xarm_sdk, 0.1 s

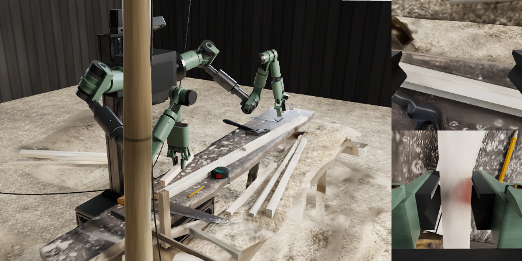R 296 -212 110, -2 10 -99, 98 20 0, 23. L 462 528 175, 19 10 -98, 13 -99 -8, 75. Camera 1229 -1488 845, -52 78 -34, 83 55 0
right.set_servo_cartesian([295.7, -211.9, 109.8, -180.0, -6.0, 101.4])
right.set_gripper_position(256)
left.set_servo_cartesian([461.5, 528.3, 175.5, -175.4, -11.5, 6.4])
left.set_gripper_position(850)

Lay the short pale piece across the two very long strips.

right.set_servo_cartesian([296.7, -212.8, 104.7, -179.8, -5.5, 108.3])
right.set_gripper_position(0)
left.set_servo_cartesian([461.6, 528.4, 175.5, -175.4, -11.5, 6.4])
